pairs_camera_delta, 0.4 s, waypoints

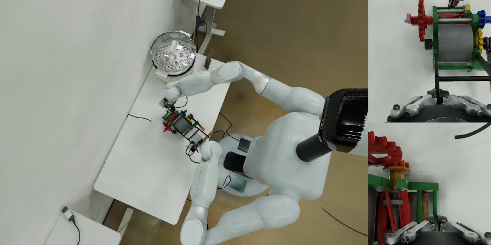R -114 -71 1366, -18 38 91, -68 -72 17, 7. L 42 121 1178, -29 -5 96, 72 -67 18, 6. Camera 1336, 0 -23 -97

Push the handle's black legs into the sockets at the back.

R: position x=+2 y=+2 z=-1 rotation rx=-0.4 ry=+0.4 rz=-0.2 grip=-7 | L: position x=-2 y=-3 z=+1 rotation rx=-0.6 ry=+0.1 rz=-0.3 grip=-6
